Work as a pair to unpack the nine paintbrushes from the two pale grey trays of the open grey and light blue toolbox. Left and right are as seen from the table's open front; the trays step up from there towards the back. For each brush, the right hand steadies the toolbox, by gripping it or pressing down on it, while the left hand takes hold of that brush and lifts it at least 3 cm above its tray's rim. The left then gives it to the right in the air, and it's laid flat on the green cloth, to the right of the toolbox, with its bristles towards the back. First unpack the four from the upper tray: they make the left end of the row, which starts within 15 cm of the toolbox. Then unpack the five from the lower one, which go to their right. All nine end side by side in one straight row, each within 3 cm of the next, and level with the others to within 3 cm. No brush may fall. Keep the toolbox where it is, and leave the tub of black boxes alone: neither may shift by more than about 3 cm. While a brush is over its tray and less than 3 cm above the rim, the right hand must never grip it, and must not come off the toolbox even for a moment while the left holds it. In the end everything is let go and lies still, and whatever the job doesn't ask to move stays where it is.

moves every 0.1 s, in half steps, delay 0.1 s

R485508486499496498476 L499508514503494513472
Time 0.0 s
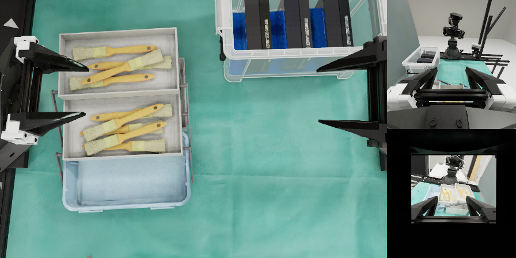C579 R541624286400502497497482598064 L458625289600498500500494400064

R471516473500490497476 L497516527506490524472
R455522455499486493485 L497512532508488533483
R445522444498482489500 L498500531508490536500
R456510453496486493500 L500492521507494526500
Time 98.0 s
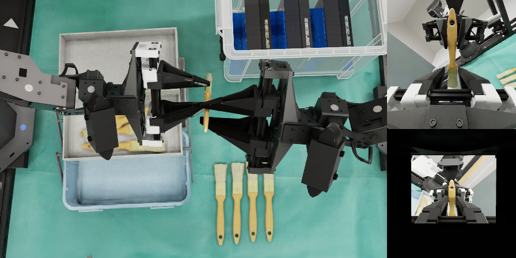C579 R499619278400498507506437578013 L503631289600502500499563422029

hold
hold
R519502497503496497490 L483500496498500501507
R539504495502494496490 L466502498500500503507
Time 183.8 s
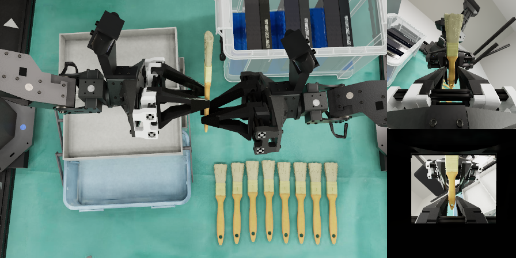C579 R499638282400499492493561579013 L503631289600502500501435424027

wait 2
R521498500496500498490 L479500500
R540500500492500494490 L459500502503500503500
R554510495481500482490 L449502500513500512500
R557518489474498470490 L449508500527500522500
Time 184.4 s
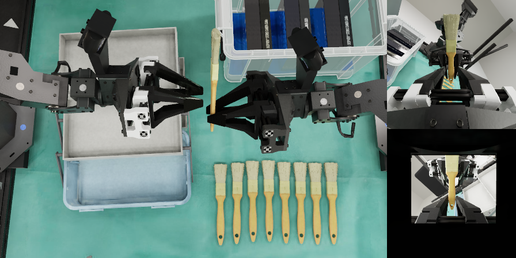C579 R503636283400501493496565576013 L498629288600502500501437422027

R556524482468498464490 L450514501532500528500
R557526474470498463490 L455516500532502528500
R557530465470498463490 L456516499532506530500
R559532464468498461490 L456516499532506530500
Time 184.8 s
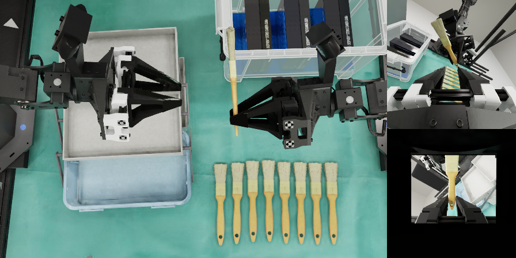C579 R512638281402519492510578562013 L490628288599517500508455411027

R562536461470498460490 L457510500534506529500
R563538460471498459490 L460504500532508528500
R565540456471498459490 L462498499529510527500
R568542456473500457490 L462498499529512527500
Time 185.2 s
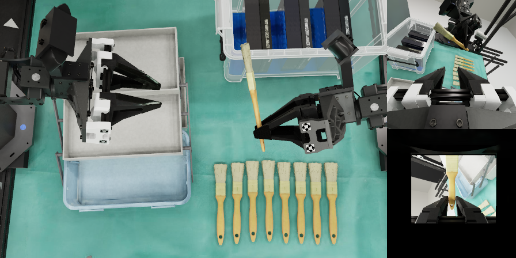C579 R521641276407536488526584547013 L484629289595531500509473404027

R571546451474498456490 L462496499531512526500
R573548449476498455490 L463496501529512527500
R573550449479500455490 L460494500525512523500
R573550449482500455490 L457492500521512521500
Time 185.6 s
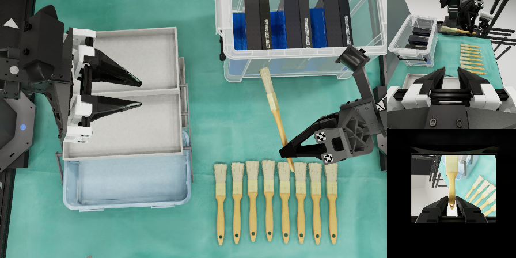C579 R533646268418554481547582532013 L477628289589545500504492400027

R552538465491498468490 L472494498512508514500
R549540465492498470490 L487498501504502507500
R555544460490500464490
R548540463493498468490 L503506500
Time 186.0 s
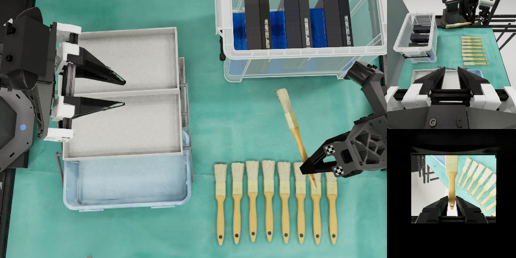C579 R542651262429567476562574524013 L472626288586551499500499400027

R551542461495498467490 L503506500
R555544460494502463490 L503506500
R549538462496500469490 L504506499
R548542461499500466490 L503504500
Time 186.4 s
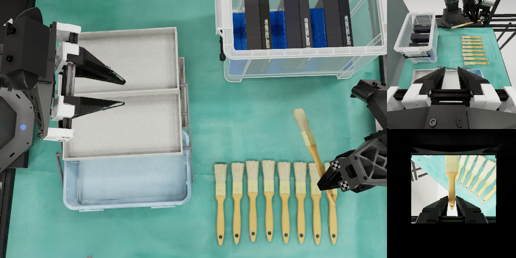C579 R551657256443577473575563520013 L472626289586551500500500400027

R552548459501502462490
R548544463502502466490
R549548462505502466490
R551554461508506464490
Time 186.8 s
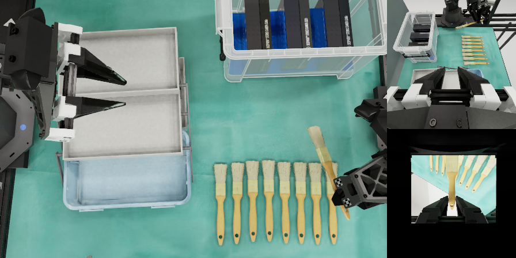C579 R559663249457586473586548517013 L472627288586551500500499400027

R545548466509504468490
R546552467512506468490
R549558468515510466490
R540550473512508471490
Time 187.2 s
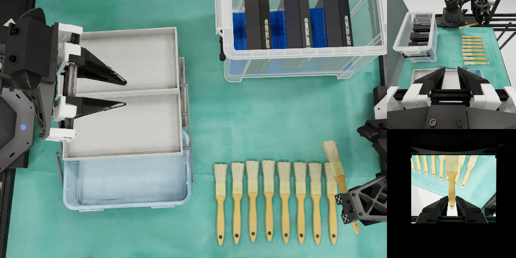C579 R566670243473594478594531513013 L472627288586552499500499400027

R540554476516512470490
R540564476520518469490
R534550481516512475490
R532556485520514477490
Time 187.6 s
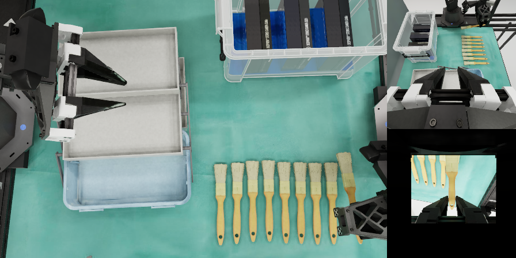C579 R572679239487598487599514507013 L472627288586552499500499400027

R528560486521520476490
R528552489520514480490
R522548494514506488490
R516546500509502492490
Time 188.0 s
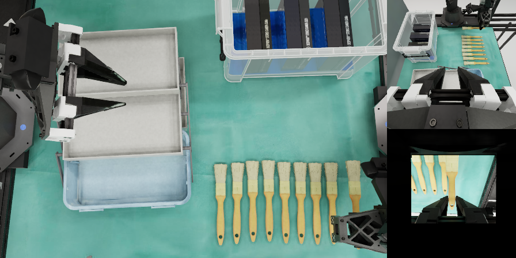C579 R575687236497600496600503498013 L472627288586552499500499400027

R514546501508502493490
R517542504508502493490
R518538505508502493490
R518528508506500495490
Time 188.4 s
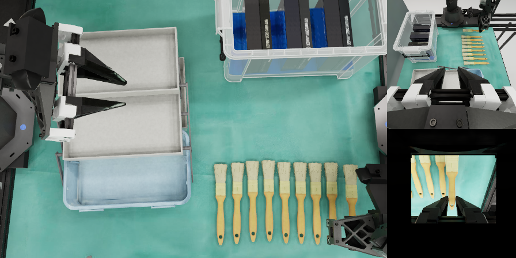C579 R575692234498600498600502497013 L472627288586552499500499400027

R518526511506500495490
R518526514507500496490
R516528512507500496490
R518530514506500495490
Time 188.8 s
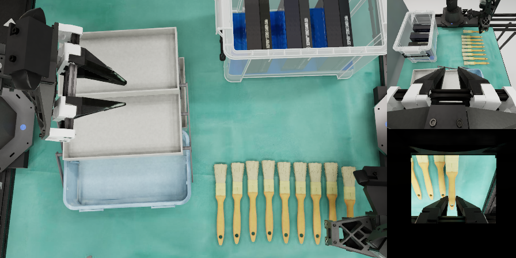C579 R575695234498600497600502497013 L472627288586552499500499400027

R518528514506500495490
R518522514506500495490
R516516515506500495490
R518514514506500495490
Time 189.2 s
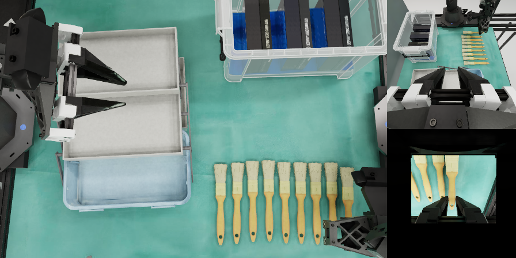C579 R575697233498600497600502496013 L472627288586552499500499400027

R516512515507500496490
R517512517507498496490
R513510512505498496490
R508506506
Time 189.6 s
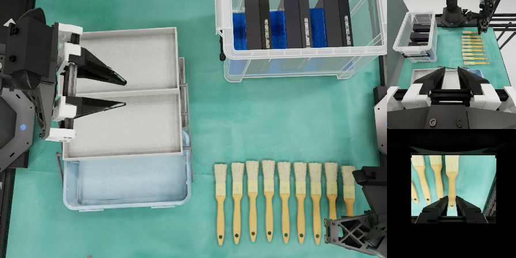C579 R577698235500600499600500497013 L472627288586552499500499400027

R505504503
hold
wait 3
R500500500500500500515
R500500500500500500515
